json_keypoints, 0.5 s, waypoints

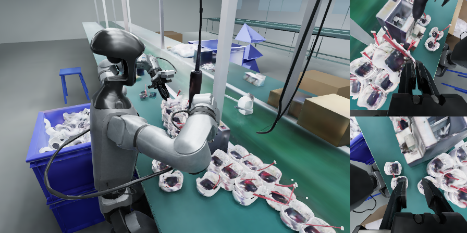R 221 -96 169, 9 50 -86, 89 -43 -15, 32. L 227 183 215, 19 -63 -75, -91 -40 11, 5. Camera -50 -572 583, 34 80 -50, 92 -39 0
{"right": {"points": [209.5, -156.1, 272.9, 197.6, -85.5, 173.2, 243.6, -107.4, 165.5]}, "left": {"points": [204.6, 258.1, 305.0, 215.8, 177.5, 215.9, 238.6, 187.6, 213.1]}}

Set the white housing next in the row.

{"right": {"points": [209.4, -156.1, 272.6, 197.1, -85.3, 173.0, 243.8, -107.5, 165.2]}, "left": {"points": [168.0, 205.3, 293.2, 159.9, 134.1, 196.5, 179.9, 133.5, 197.3]}}
